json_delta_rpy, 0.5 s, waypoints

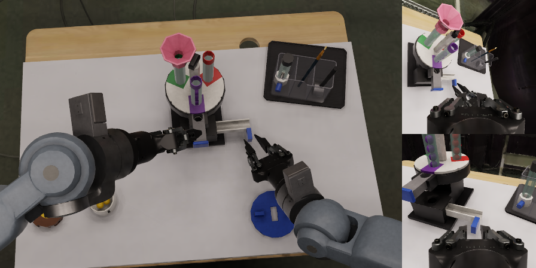R 523 -91 46, 76 30 -57, 36 -93 -1, 24. L 466 38 282, 36 -61 -71, -12 -78 61, 20. Camera 175 44 1147, 32 -2 -95, -7 -100 0

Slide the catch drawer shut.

{"right": {"position": {"x": 5.6, "y": 23.1, "z": -2.8}, "rotation": {"roll": -0.1, "pitch": -0.3, "yaw": -0.4}, "grip": 0.24}, "left": {"position": {"x": 0.2, "y": 0.3, "z": 0.1}, "grip": 0.20}}
